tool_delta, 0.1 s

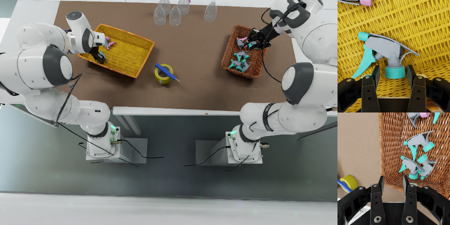R 440 886 700, -47 88 4, 84 47 -28, 41. L -423 1017 696, -1 100 -1, 75 0 -66, 48. Camera 1054, 0 94 33, 100 0 0

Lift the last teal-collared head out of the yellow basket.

R500500500500500500499 L501499506500501500499
